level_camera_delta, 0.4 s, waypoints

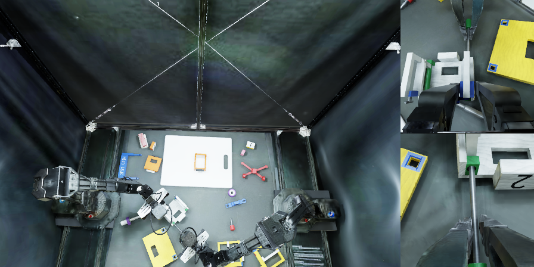R -51 1226 65, -59 56 58, 71 1 71, 5. L -136 1189 149, 44 82 -38, -69 4 -72, 20. Camera 1254, 2 91 42, 100 -3 0

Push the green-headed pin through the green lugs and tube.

R498502499500500499495 L498501500500501500480
